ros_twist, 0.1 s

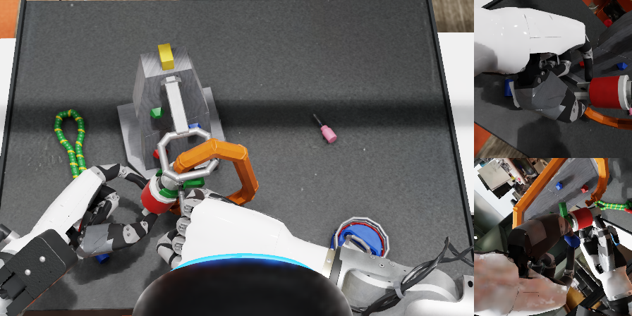R 224 45 195, 54 44 -72, -14 89 44, 14, tips 5 86 180, -5 118 177, -14 82 116, -32 84 115, -51 89 116. L 280 92 127, 19 -92 -34, -98 -21 3, 29, tips -3 -80 182, -12 -125 180, -21 -81 116, -38 -83 114, -56 -87 113. Camera 2 17 861, 42 -3 -91, -1 -100 3

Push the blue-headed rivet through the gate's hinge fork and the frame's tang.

right_twist: {linear: {x: 0.010, y: 0.002, z: 0.000}, angular: {x: 0.00, y: 0.00, z: 0.00}}
right_gripper: {position: 0.000}
right_thumb: {thumb_x: 0.000, thumb_y: 0.000, thumb_z: 0.000}
right_index: {index_x: 0.000, index_y: 0.000, index_z: 0.000}
right_middle: {middle_x: 0.000, middle_y: 0.000, middle_z: 0.000}
right_ring: {ring_x: 0.000, ring_y: 0.000, ring_z: 0.000}
right_little: {little_x: 0.000, little_y: 0.000, little_z: 0.000}
left_twist: {linear: {x: 0.000, y: 0.000, z: 0.000}, angular: {x: 0.00, y: 0.00, z: 0.00}}
left_gripper: {position: 0.000}
left_thumb: {thumb_x: 0.000, thumb_y: 0.000, thumb_z: 0.000}
left_index: {index_x: 0.000, index_y: 0.000, index_z: 0.000}
left_middle: {middle_x: 0.000, middle_y: 0.000, middle_z: 0.000}
left_ring: {ring_x: 0.000, ring_y: 0.000, ring_z: 0.000}
left_little: {little_x: 0.000, little_y: 0.000, little_z: 0.000}
